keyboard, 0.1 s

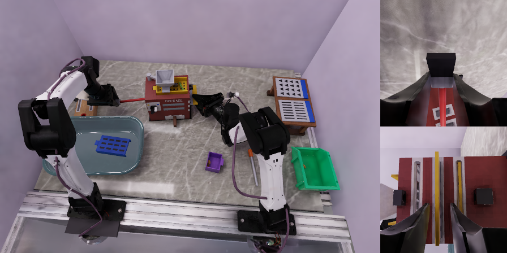R 30 748 567, -57 1 82, 0 100 -1, 27. L -321 762 558, -1 97 26, -6 -26 96, 25. Camera 849, 1 87 50, 100 -1 0

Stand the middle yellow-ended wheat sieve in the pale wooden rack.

R> a3 L> f2 w1 x25
